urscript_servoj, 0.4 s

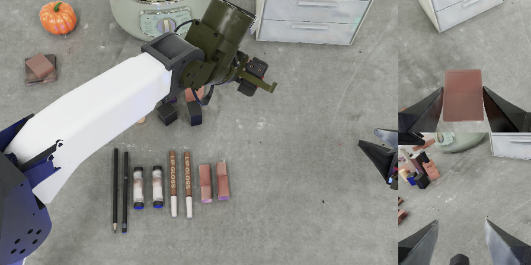R joints -29 82 35 -7 -64 -33, 322 -307 117, 66 65 -38, 58 -76 -29, 47. L joints -42 127 114 -33 -5 -4, 454 -89 152, 55 -40 -73, -59 -81 0, 41. Camera 21 -10 703, 48 0 -88, -1 -100 0
servoj([-0.5066, 1.4256, 0.6170, -0.1164, -1.1138, -0.5774]) # right
rq_move(120) # right
servoj([-0.7377, 2.2107, 1.9895, -0.5818, -0.0931, -0.0650]) # left
rq_move(138) # left

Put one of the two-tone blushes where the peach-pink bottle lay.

rq_move(116) # right
servoj([-0.8198, 2.3762, 2.2109, -0.6545, -0.0634, -0.0256]) # left
rq_move(255) # left
